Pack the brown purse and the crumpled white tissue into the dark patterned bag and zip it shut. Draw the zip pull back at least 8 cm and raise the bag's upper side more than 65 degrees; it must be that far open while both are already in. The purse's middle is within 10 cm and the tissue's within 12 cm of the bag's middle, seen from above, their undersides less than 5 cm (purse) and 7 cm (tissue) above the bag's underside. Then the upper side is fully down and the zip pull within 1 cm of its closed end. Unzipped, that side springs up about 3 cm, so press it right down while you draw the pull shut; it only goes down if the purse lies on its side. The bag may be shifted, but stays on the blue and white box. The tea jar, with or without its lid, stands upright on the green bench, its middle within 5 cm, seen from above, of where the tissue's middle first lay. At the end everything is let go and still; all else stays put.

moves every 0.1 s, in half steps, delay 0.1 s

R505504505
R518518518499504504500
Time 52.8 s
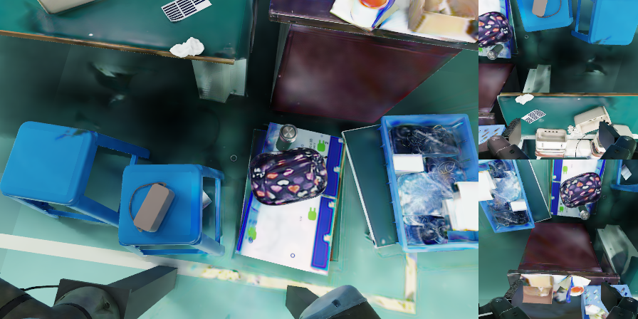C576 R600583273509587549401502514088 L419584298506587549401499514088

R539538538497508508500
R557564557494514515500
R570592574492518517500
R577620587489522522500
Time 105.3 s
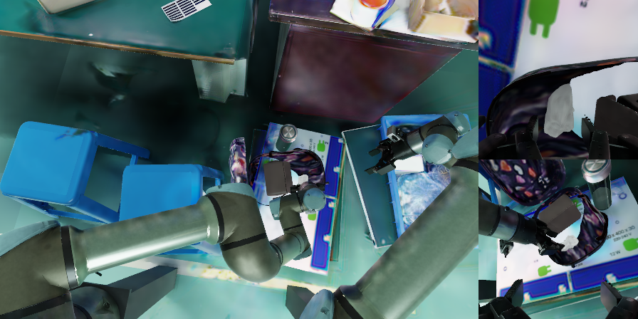C576 R622777312447583481536542583087 L577833302510595530401512496053

L491388505489540511500
L487392510487544512500
L487390508487542512500
L481392508489542511500
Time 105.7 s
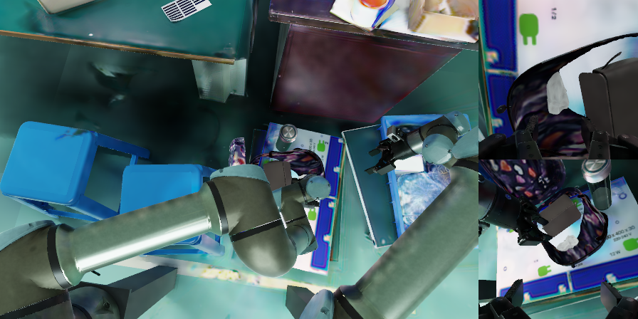C576 R622777312447583481536542583087 L574814303509597521402505521053

L477394509490542513500
L467398510489544511500
L461400509489542509500
L445404509491544507500
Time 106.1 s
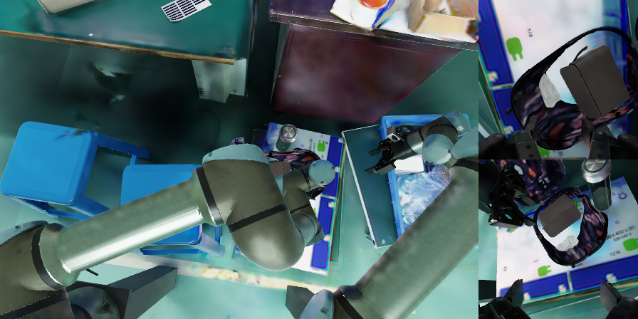C576 R622777312447583481536542583087 L569798304506599513410500543053

L439408510491544507500
L431412511491544507500
L431414511491544507500
L425416511491544507500
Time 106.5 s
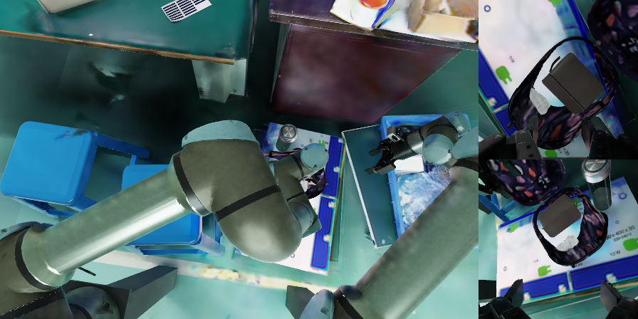C576 R622777312447583481536542583087 L556781305503600504427499568053

L423418510491546507500
L412416509495542505500
L406412508498538502500
L398412509500536498500
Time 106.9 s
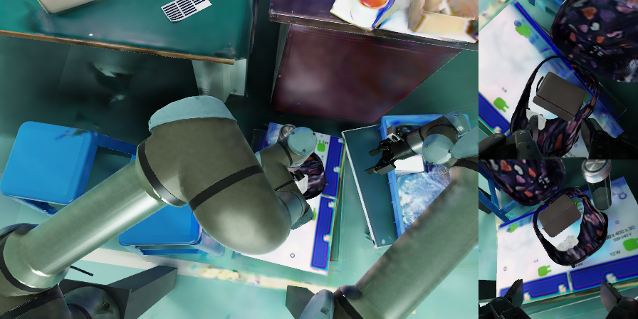C576 R622777312447583481536542583087 L540766306500600500448500585053

L396414509500536498500
L394418507500536498500
L394418505502536500500
L394418505502536500500
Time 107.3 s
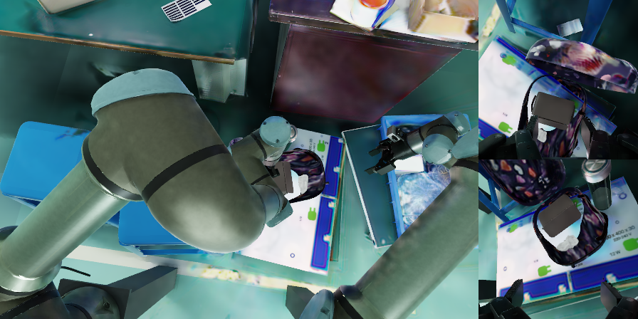C576 R622777312447583481536542583087 L520752307500600499469501595053

L394416505502536500500
L406428506500532498500
L420438506500528498500
L456466505500516498500
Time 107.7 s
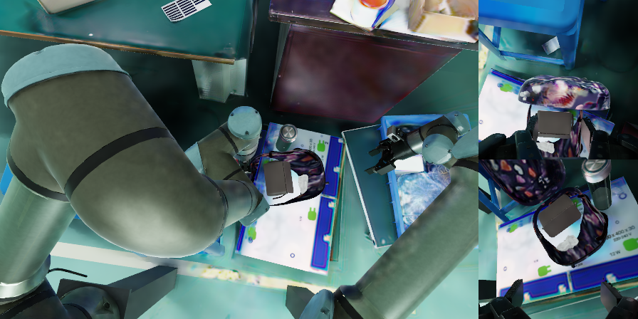C576 R622777312447583481536542583087 L503739308500600499489501599053

L482482502
hold
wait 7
L502520504
L503576506
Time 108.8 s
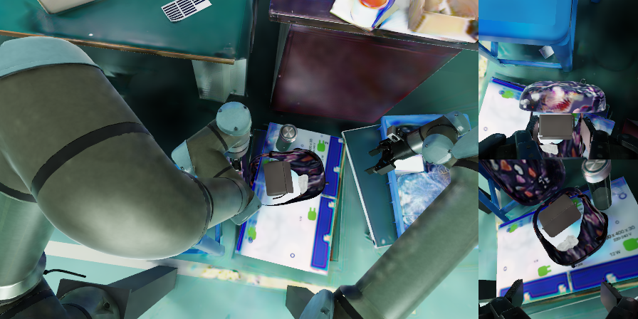C576 R622777312447583481536542583087 L501737308501600500492500600053

L497644508
L486692500
L475688493
L476640489
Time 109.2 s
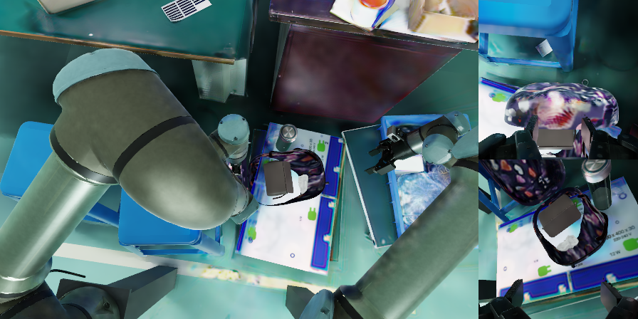C576 R622777312447583481536542583087 L500766309501600500492500600053

L483570492
L479540480497500506500
L475554477497500506500
L477542479497502506500
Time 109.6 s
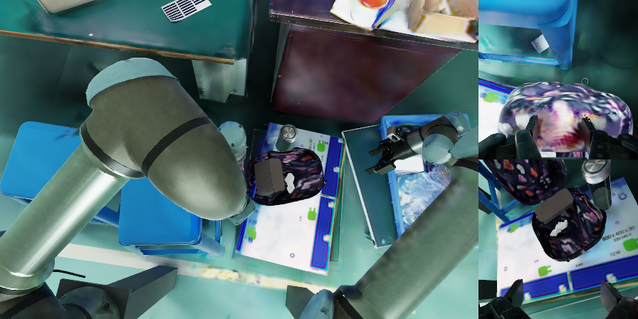C576 R622777312447583481536542583087 L501767311504600502491498600053

L471552473495502509500
L471540473495502509500
L481524478495500507500
L481524480495500507500
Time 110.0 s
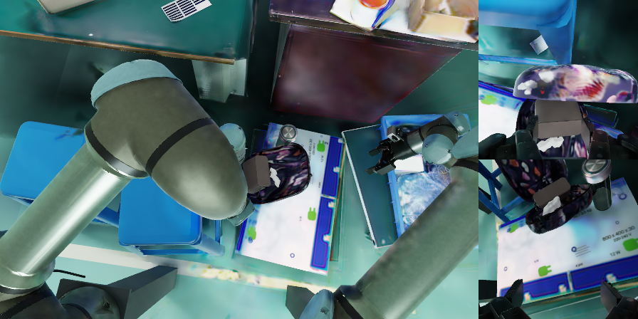C576 R622777312447583481536542583087 L498773308501600501492499600053

L498504496
hold
hold
L506506501
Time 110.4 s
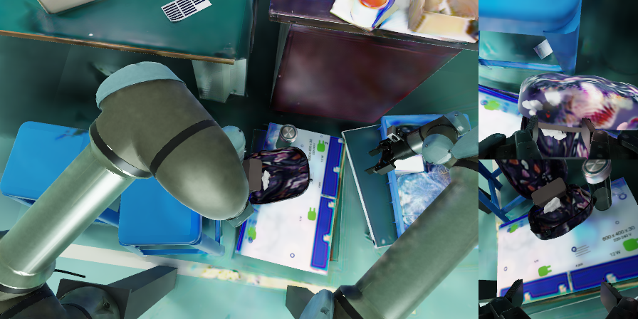C576 R622777312447583481536542583087 L498773308500600500491500600053

L529520508500500498500
L563540520501500494500
L598562528501500492500
L623576533503500490500
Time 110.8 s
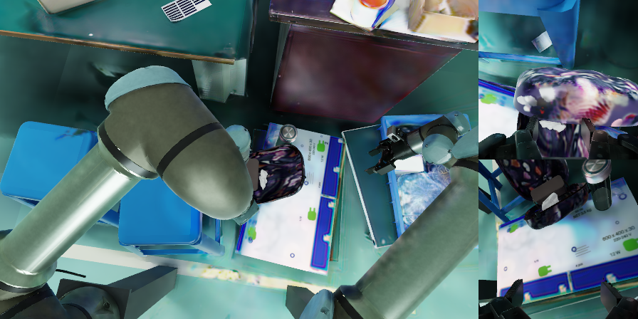C576 R622777312447583481536542583087 L507779312503600501491499600053

L643588533503500490500
L655594529502500486500
L662598520500500486500
L660598510500500486500
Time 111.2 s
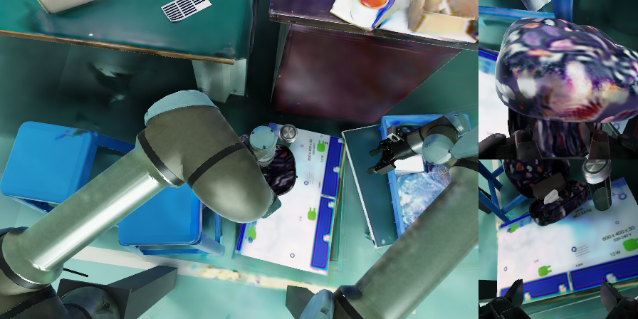C576 R622777312447583481536542583087 L535795317512599503491498600053

L653594501500500486500
L642588493500502486500
L625578487498502486500
L606566481499502488500
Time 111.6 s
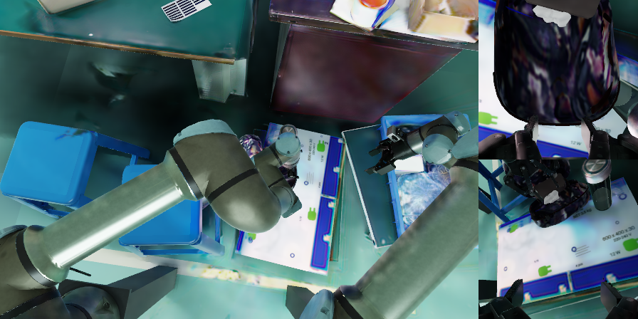C576 R622777312447583481536542583087 L562810317521598503492499600053

L584554480499500490500
L560540481499500494500
L536526485
L513514492
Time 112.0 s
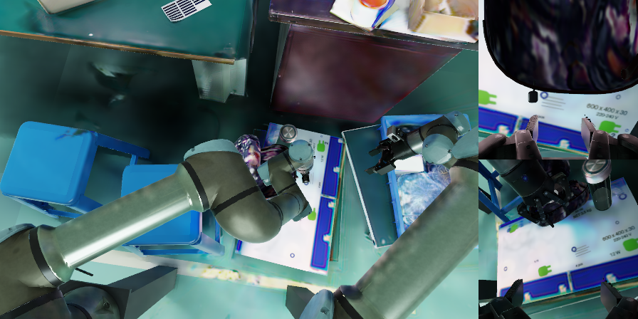C576 R622777312447583481536542583087 L575817315526597502492500600053

L501506496
L498504498
L498504498
hold
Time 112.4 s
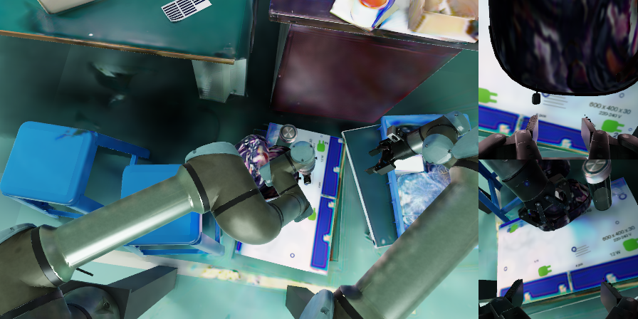C576 R622777312447583481536542583087 L575818314526597502492500600053

L498504498
hold
hold
hold
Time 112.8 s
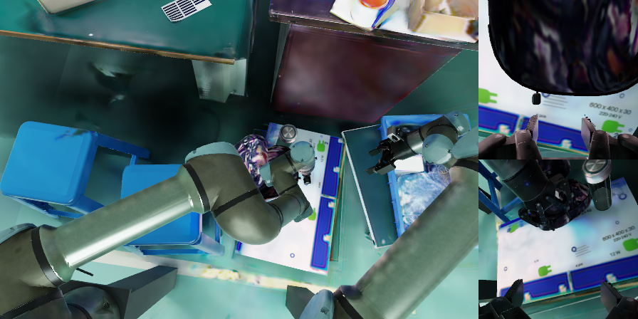C576 R622777312447583481536542583087 L575818314525597502492500600053

hold
R498516500504496500500
R492556501512486499500
R480614500526474497500
R467662494536462496500
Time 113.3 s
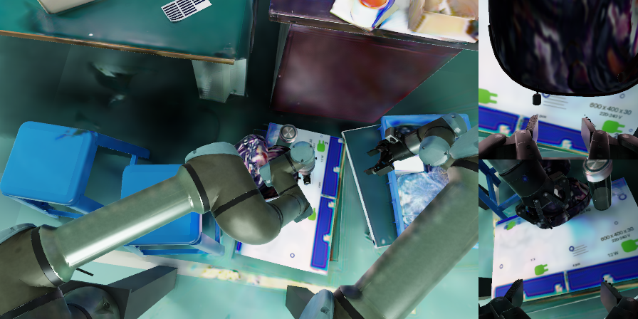C576 R622782313449584483532537587087 L575818314525597502492500600053

R456686485544454495500
R447686476543450493500
R444668471539452493500
R448634470532460494500
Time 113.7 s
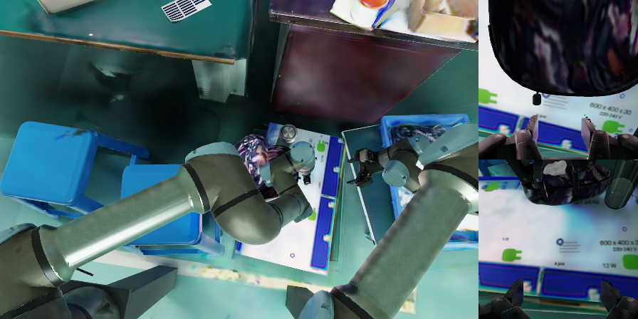C576 R613817310457590493503509600087 L575818314525597502492500600053

R463588478522474495500
R480540488510488497500
R494512497
R496502497
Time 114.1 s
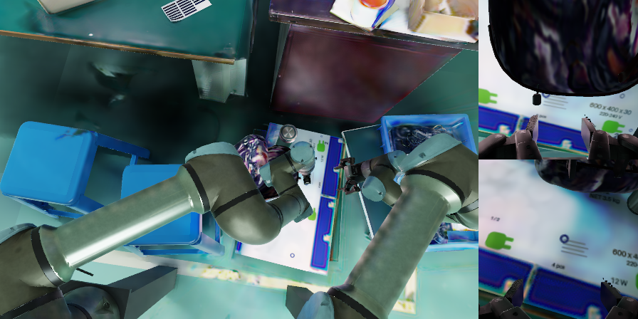C576 R609828307460591497492500600087 L575818314525597502492500600053

R496502499
R496502497
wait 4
L506474499500500498460
L510450499500500498460
L516408498500500498460
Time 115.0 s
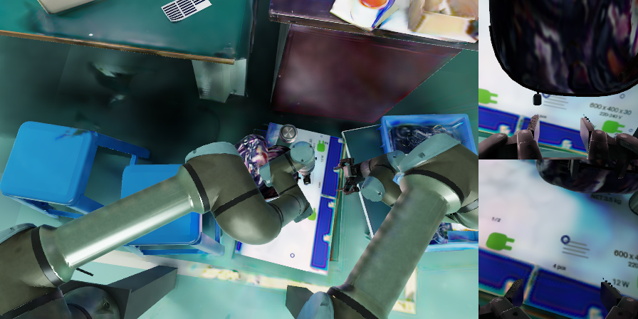C576 R609828307460591497492500600087 L575815314526597502492500600033

L518386500502500500468
L502374500500506504484
L486374500501510510492
L458382499499514512500
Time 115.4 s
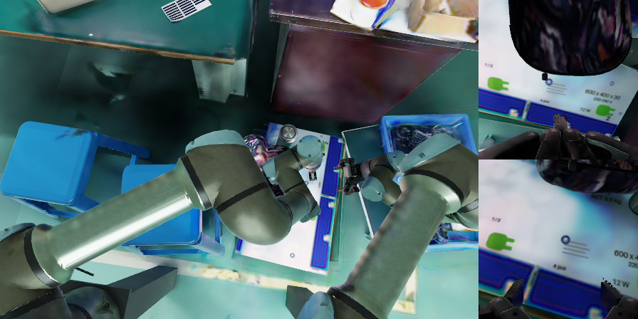C576 R609828307460591497492500600087 L576798313524597502494500600001

L443386499499512512500
L423402495499508508500
L415410494
L405420494
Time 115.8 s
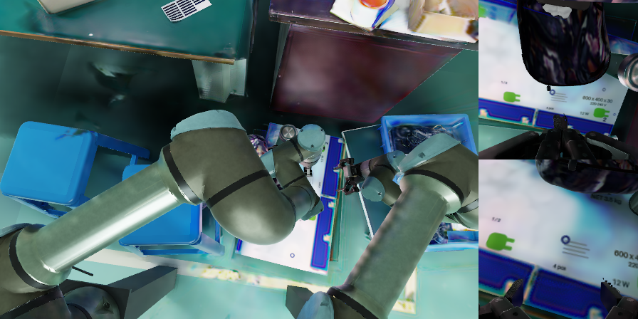C576 R609828307460591497492500600087 L562778312517599500500500600001

L402424492
L400426490500500502500
L400426490
L402426492
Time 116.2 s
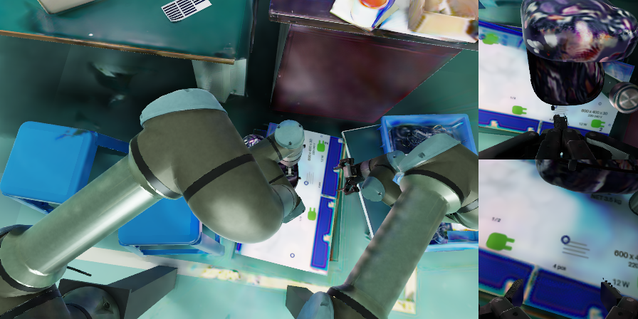C576 R609828307460591497492500600087 L544765310515599500500500600001

L400426492
L414436492502500502500
L427444495
L462468499
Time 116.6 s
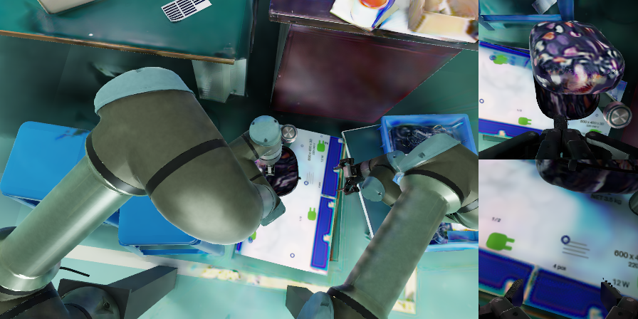C576 R609828307460591497492500600087 L528754308514599500500500600001

L484484502
L502496502
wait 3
R490498503500500498500
R461488507497500490500
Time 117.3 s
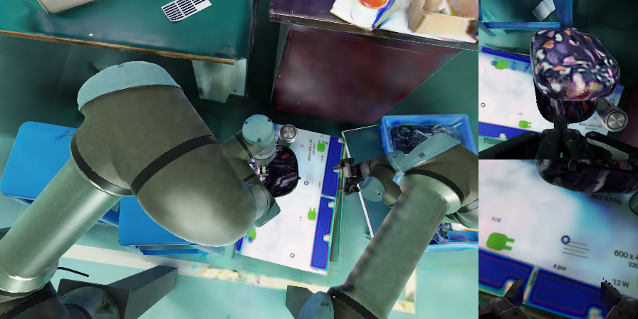C576 R608828307460591497492500600087 L526752308514599501500499600001

R421472510493502479500
R389454514494506468500
R370440512497510462500
R366430504504512463500
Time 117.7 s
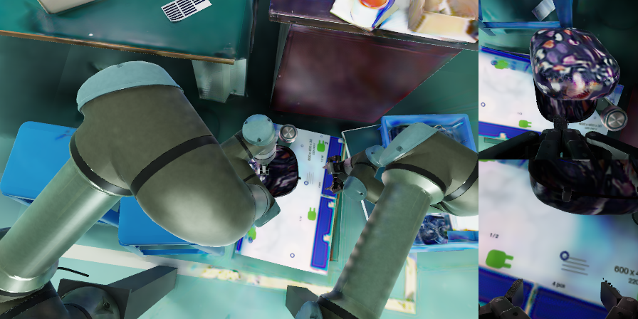C576 R590822308475597494495505600087 L526752308515599501500499600001

R375426499506512467500
R397434497509510473500
R433454498508506483500
R470476500505502491500
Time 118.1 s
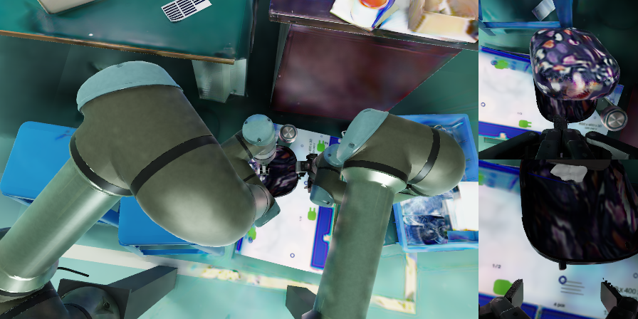C576 R571811307493600499502501600087 L526752308515599501500499600001

R494492503
R503496506
R503498506
R503498506
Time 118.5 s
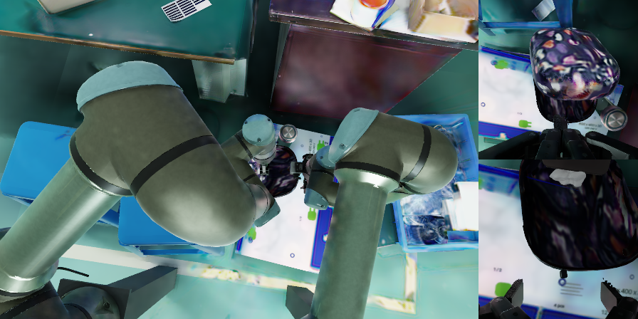C576 R570810306493600500502501600087 L526752308515599501500499600001

R503496506
R500498502
R500498502
hold
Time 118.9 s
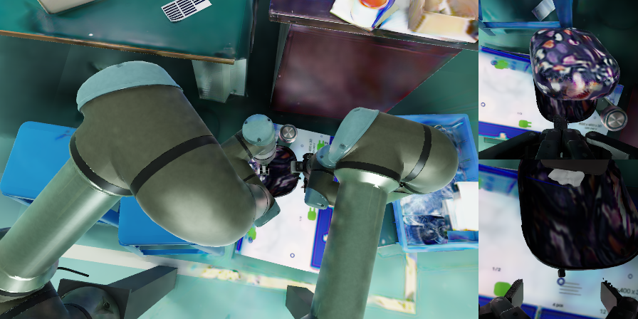C576 R570810307494600500502500600087 L526752308515599501500499600001

hold
R502510500500502500460
R502518500500502500460
R502518500500500500460
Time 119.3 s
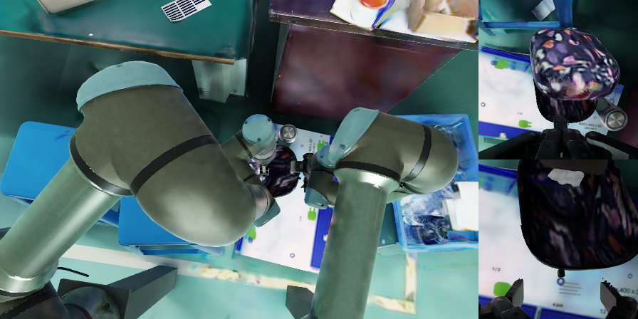C576 R570811307494600500503500600071 L526752308515599501500499600001

R500518498500500500460
R500518498500500500474
R500522498500500500484
R500520498
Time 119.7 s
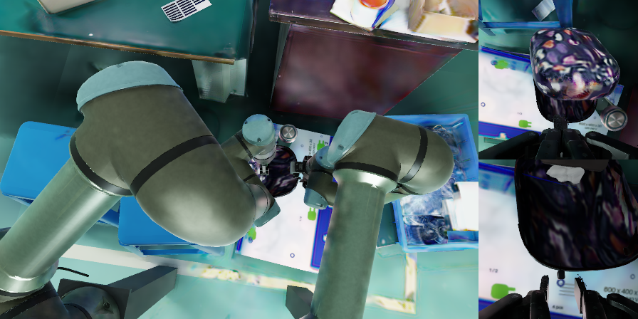C576 R570814307494600500503500600031 L526752308515599501500499600001

R502518498
R502516498
R502514500
R500514498
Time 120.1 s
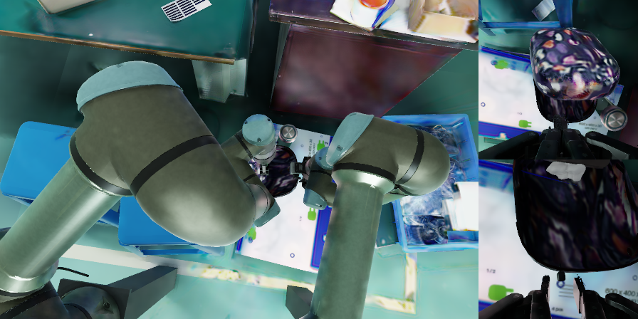C576 R571816308494600500503500600030 L526752308515599501500499600001

R500514498
R500514496
R500512498
R500510496
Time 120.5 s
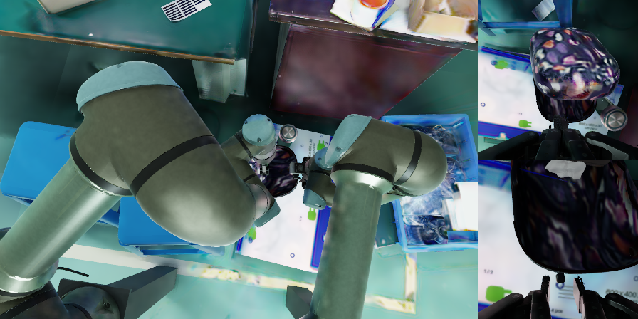C576 R571818308494600500503500600030 L526752308515599501500499600001

R500510498
R500508496
R500508498
R500508496
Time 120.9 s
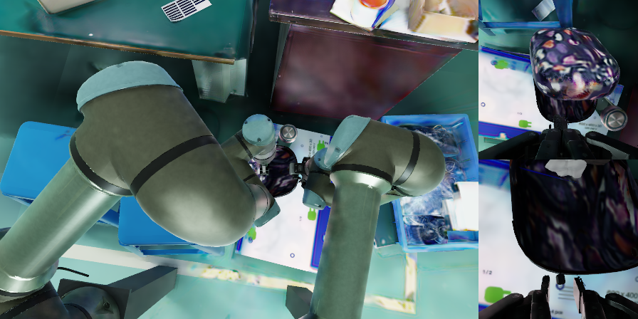C576 R571819308494600500503500600030 L526752308515599501500499600001

R500508498
R500508496
R500508498
R500510496
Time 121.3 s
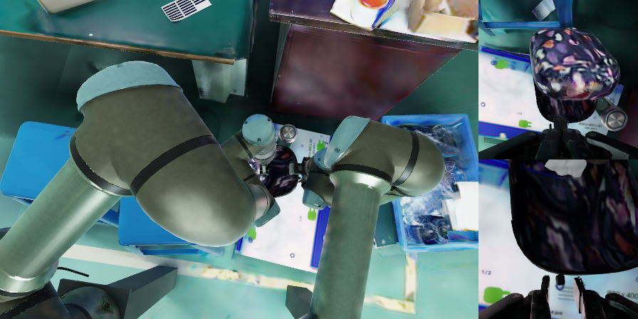C576 R571820308494600500503500600030 L526752308515599501500499600001

R500508498
R500508496
R500508496
R500508496
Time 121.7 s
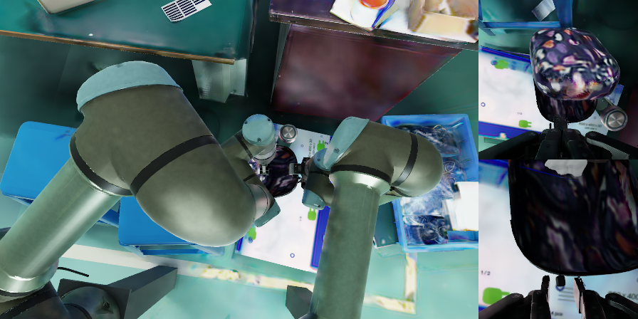C576 R571821308494600500503500600030 L526752308515599501500499600001

R500506498
R500504498
R500504498
R500502496
R500502496
hold
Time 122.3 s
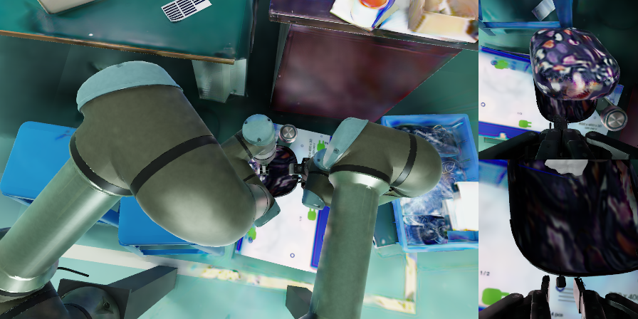C576 R571822307494600500502500600030 L526752308515599501500499600001

hold
hold
R500502500500502500470
R500500500500502500470
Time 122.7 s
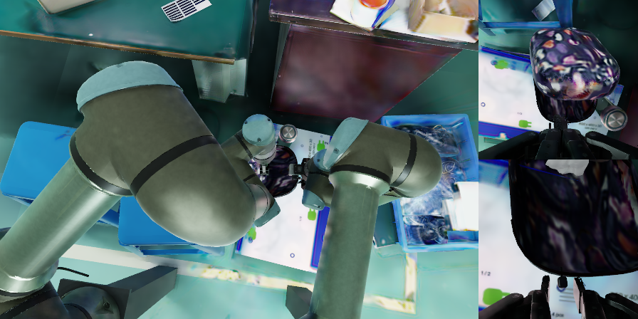C576 R571822307494600500503500600029 L526752308515599501500499600001

R500500500500502500471
R500500500500500500486
R500500502500500500489
R500500502500500500489
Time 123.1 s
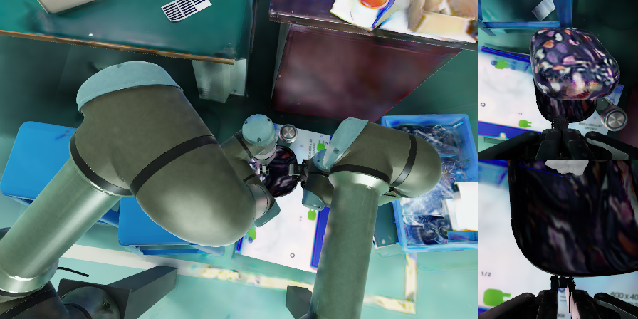C576 R571822307494600500503500600011 L526752308515599501500499600001

R500500502500500500489
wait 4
R510506497500500504490
R517512494499500508490
R525518493499498512490
R523520493499498512490
R525520491501498512490
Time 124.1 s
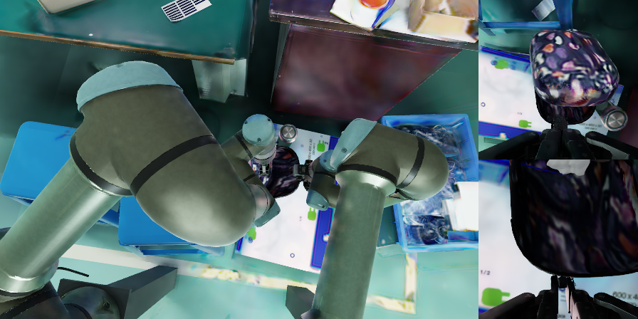C576 R574824307489599500503500600011 L526752308515599501500499600001

R525520491499500512490
R525518491499500512490
R523520493499500512490
R523520491501500510490
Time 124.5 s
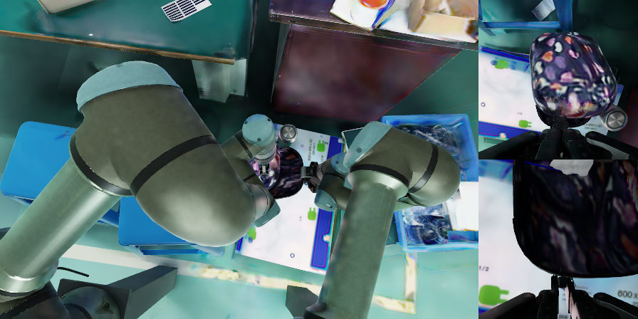C576 R579828305480598500502500600010 L526752308515599501500499600001

R523520491499500510490
R525518491499500510490
R525518491499500512490
R525520491501500512490
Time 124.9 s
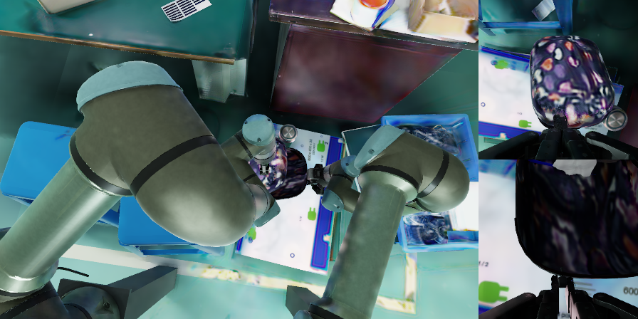C576 R583831304474597500502501600010 L526752308515599501500499600001

R523520491499498512490
R523520491499498512490
R523518491499498512490
R525518489499500512490
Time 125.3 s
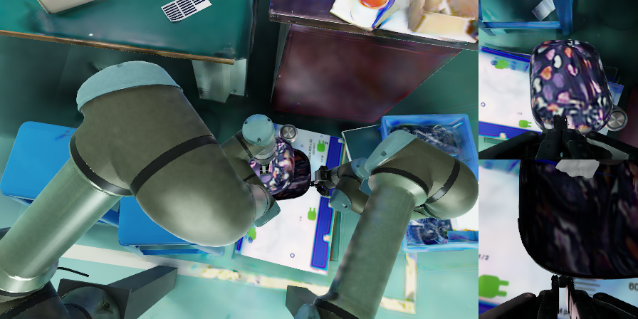C576 R587834303468595500501501600010 L526752308515599501500499600001

R525516489499500512490
R525516489499500510490
R525514491501500510490
R527510491
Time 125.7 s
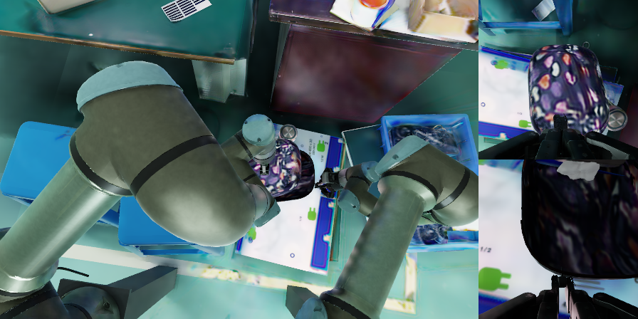C576 R592837302461592500501501600010 L526752308515599501500499600001

R527508491
R517504492
R517504492
R517504492
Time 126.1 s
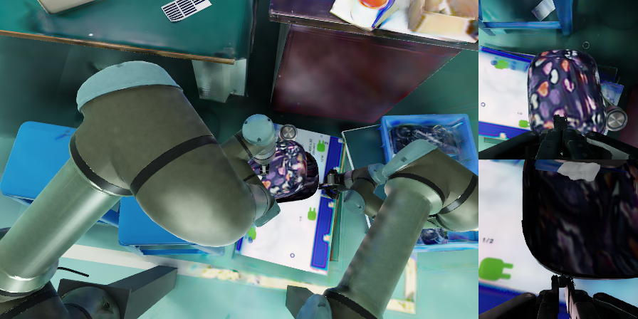C576 R596838301460591500501500600010 L526752308515599501500499600001

R521504491
R517502494
R515502492
R515502494
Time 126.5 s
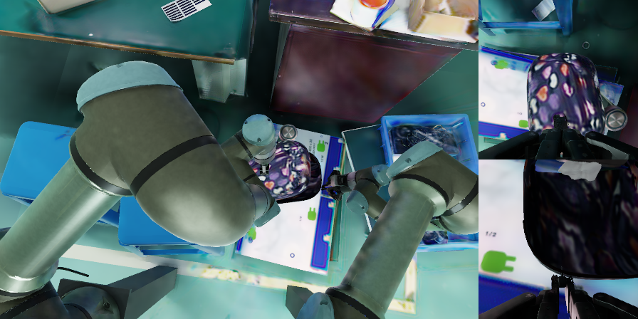C576 R599838299459591500501500600010 L526752308515599501500499600001

R516502496
R513500494
R511500495
R511500495
